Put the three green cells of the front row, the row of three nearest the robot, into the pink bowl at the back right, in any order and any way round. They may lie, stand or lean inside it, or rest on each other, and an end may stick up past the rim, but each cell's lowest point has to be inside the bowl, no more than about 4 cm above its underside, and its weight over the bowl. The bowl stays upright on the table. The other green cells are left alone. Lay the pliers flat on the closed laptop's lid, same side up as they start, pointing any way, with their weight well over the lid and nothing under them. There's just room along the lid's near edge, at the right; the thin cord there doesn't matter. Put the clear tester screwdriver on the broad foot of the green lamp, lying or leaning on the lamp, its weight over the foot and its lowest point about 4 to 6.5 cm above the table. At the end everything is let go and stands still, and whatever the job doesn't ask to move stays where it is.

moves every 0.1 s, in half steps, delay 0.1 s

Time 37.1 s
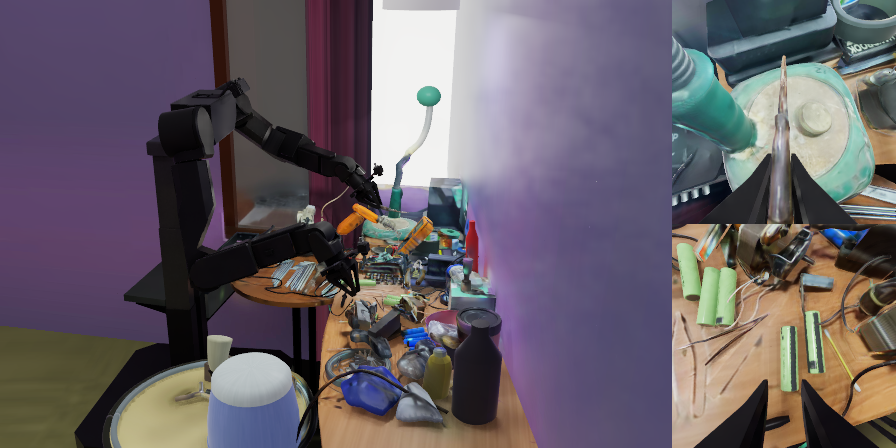C520 R516688639552582477460499408025e419672636 L539675778566572479460511409014e453628841

R498502498
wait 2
R502512496 L504514500
R503522494500498500500 L508526497
R503532492 L508536499
R503530490 L506536499
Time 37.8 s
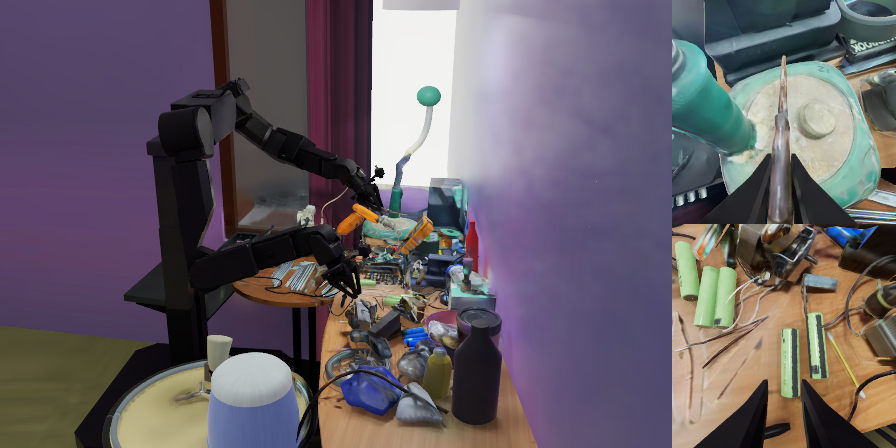C520 R517690639553582478462499408025e419672636 L541678778567571479460510409014e453629840

R501520492 L502528502
R504516496 L500524500
R506514497 L500522496
R504512498 L498518496
R504510500 L496512496
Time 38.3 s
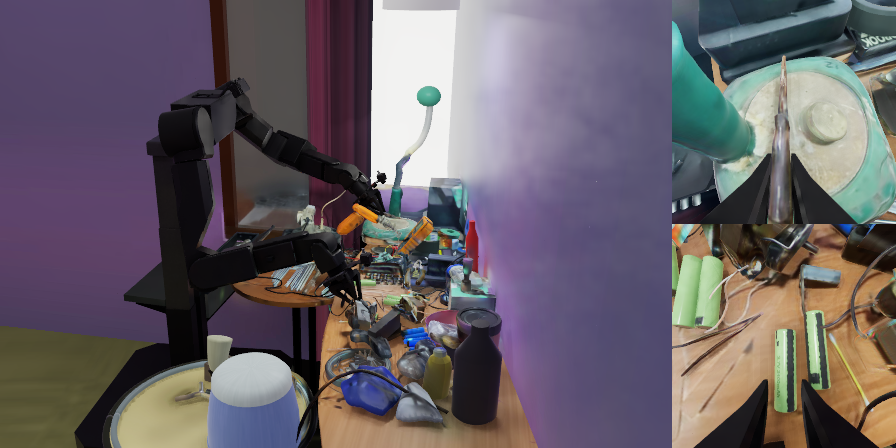C520 R518695637551583477461498408025e418672636 L542682778567571479461510408014e454631839

R506508501 L496508498
R506510501 L496508498
R508510501 L496508498
R508510501 L496504498
R506508501 L498502498
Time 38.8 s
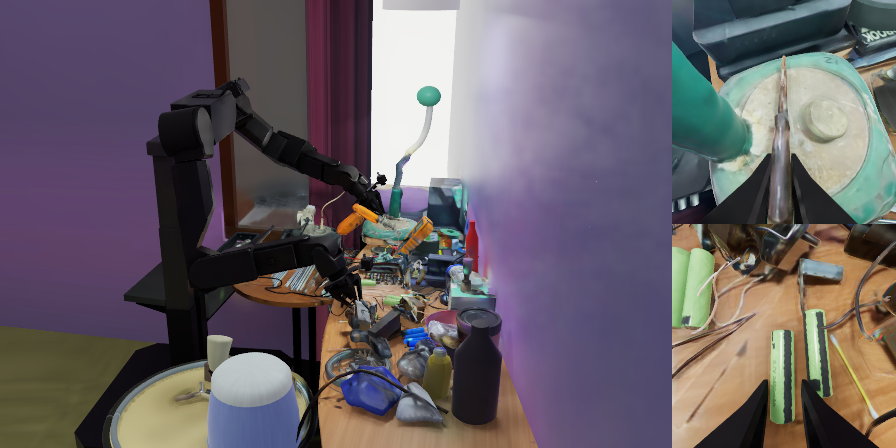C520 R518698636551583477461498408025e418672636 L542683778566572479460510409014e454631839

R504504504
R504500504
R505498506
R505498506
R504498504
R507498505
R505498506
R505498506
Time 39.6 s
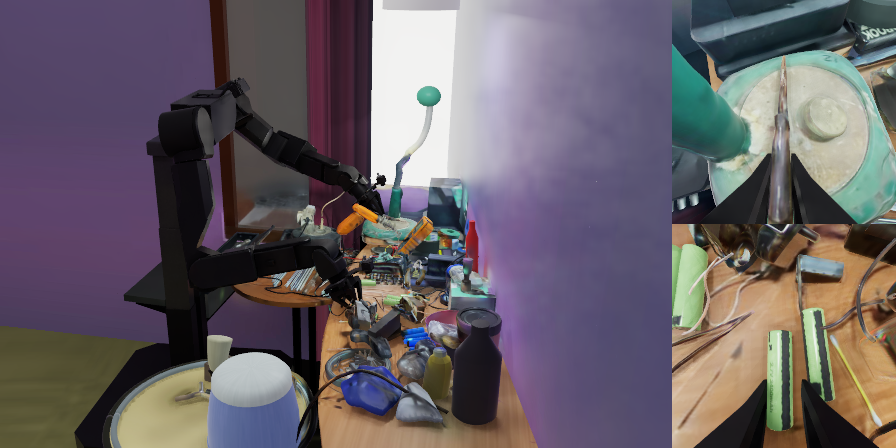C520 R518699636551583477461498408025e418672636 L542684778566572479460510409014e454631839

R505498506
R504498504
R502498502
hold
hold
R500498500500498500475 L500500500500498500514
